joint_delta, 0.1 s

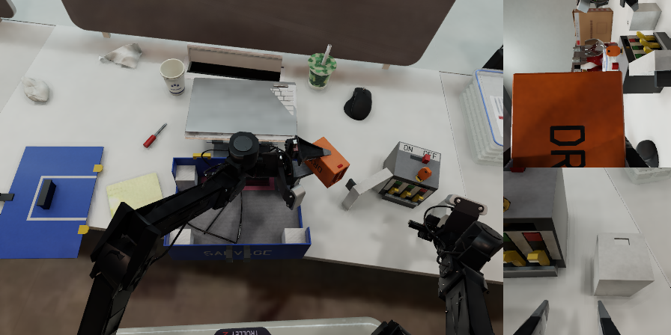R joints -41 67 27 1 -13 -10, 274 -492 91, 73 -33 -60, -42 -91 0, 36. L joints -40 128 92 35 46 92, 380 -189 210, 5 -100 0, -1 0 -100, 68. Camera 4 8 850, 49 -5 -87, -4 -100 4

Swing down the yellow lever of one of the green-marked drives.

R591511567411575551477 L500500500500500500459
